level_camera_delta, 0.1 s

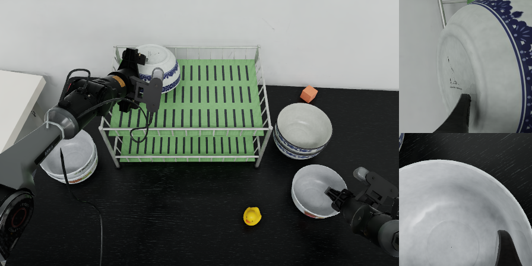R 376 792 282, 19 84 51, 80 17 -57, 31. L -138 620 537, 23 62 75, -20 79 -59, 82. Camera 859, 1 85 52, 100 -1 0

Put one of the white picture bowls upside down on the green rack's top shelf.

R498514499501503500499 L501508501500500500468
